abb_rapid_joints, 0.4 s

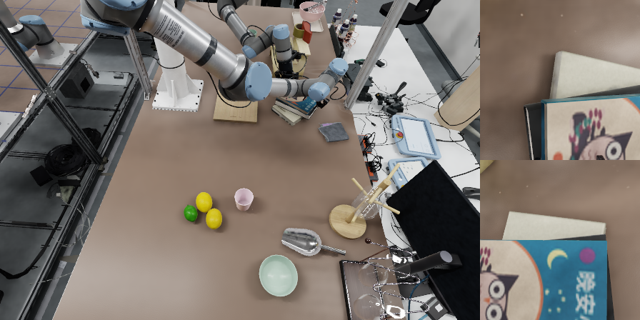R joints 54 -22 27 -50 141 0, 732 -113 96, -12 31 -94, 80 -53 -28, 70. L joints -38 -146 -65 -117 -105 -122, 624 0 96, 28 -20 -94, 75 -56 34, 56. Camera 388 -1142 997, -1 57 -82, 100 6 3
T_ROB_R: MoveAbsJ [53.7,-22.2,26.6,-50.3,141.2,0.5], vmax, fine, tool0;
T_ROB_R: g_MoveTo 70.3;
T_ROB_L: MoveAbsJ [-37.9,-146.0,-65.2,-117.4,-105.0,-122.1], vmax, fine, tool0;
T_ROB_L: g_MoveTo 55.5;

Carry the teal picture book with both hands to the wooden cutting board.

T_ROB_R: MoveAbsJ [53.5,-21.5,24.5,-48.6,141.0,0.8], vmax, fine, tool0;
T_ROB_R: g_MoveTo 70.5;
T_ROB_L: MoveAbsJ [-37.5,-146.2,-64.2,-118.3,-104.9,-122.2], vmax, fine, tool0;
T_ROB_L: g_MoveTo 55.6;
